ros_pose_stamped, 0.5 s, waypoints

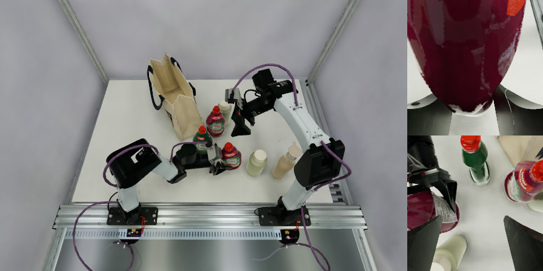R 296 -98 224, -2 77 -64, 99 -7 -13, 85. L 204 -87 89, 15 -99 -9, -99 -14 -4, 49. Camera -179 4 938, 52 2 -86, 1 -100 -1
right_pose: {position: {x: 0.2956, y: -0.0979, z: 0.2237}, orientation: {x: -0.681, y: -0.596, z: -0.270, w: 0.329}}
right_gripper: {position: 0.0846}
left_pose: {position: {x: 0.2045, y: -0.0869, z: 0.0893}, orientation: {x: 0.548, y: -0.493, z: 0.522, w: 0.430}}
left_gripper: {position: 0.0495}

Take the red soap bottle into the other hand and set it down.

right_pose: {position: {x: 0.3931, y: -0.1089, z: 0.1949}, orientation: {x: -0.721, y: -0.547, z: -0.320, w: 0.281}}
right_gripper: {position: 0.0849}
left_pose: {position: {x: 0.1963, y: -0.0829, z: 0.0750}, orientation: {x: 0.525, y: -0.508, z: 0.523, w: 0.440}}
left_gripper: {position: 0.0083}
